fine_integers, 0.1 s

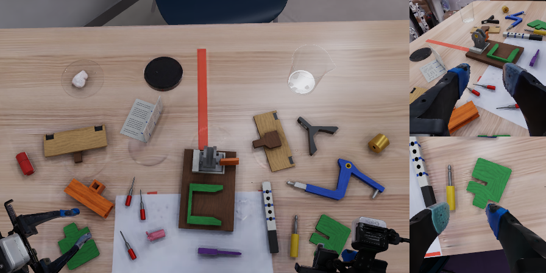R 173 -213 88, 52 1 -85, -20 -97 -14, 38. L 222 191 152, 48 -87 -12, -88 -46 -15, 34. Camera 125 2 814, 33 -1 -94, -3 -100 0
17270,-21330,8817,-29289,3523,-8222,3844,22183,19134,15178,16318,-11381,15802,3422

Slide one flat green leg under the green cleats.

16876,-20841,8096,-29788,5631,-6757,3946,22092,19218,15083,16321,-11375,15780,3434
